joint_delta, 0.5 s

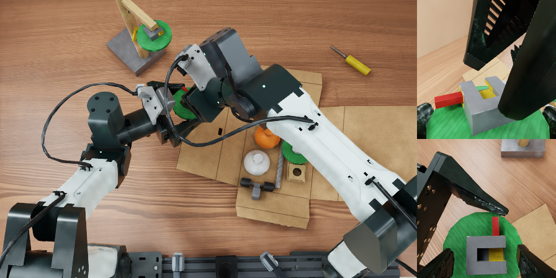R joints 38 101 93 -46 -14 -6, 340 62 226, 32 57 -76, 78 -62 -14, 52. L joints -6 86 31 39 58 12, 337 75 188, 45 -88 -17, -89 -46 1, 77. Camera 20 2 890, 32 4 -95, -1 -100 -5

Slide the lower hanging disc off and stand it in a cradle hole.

R502521502499496508501 L500500500500500500459
